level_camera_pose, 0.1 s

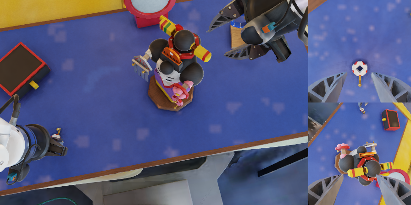R 127 516 307, -52 85 8, -58 -42 70, 46. L -254 791 188, 9 96 26, -96 1 29, 34. Camera 1036, 0 94 34, 100 0 0
R532629327448585508442458570046 L437698297509596526404501529034

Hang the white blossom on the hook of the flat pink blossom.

L437700298509596526404501530034
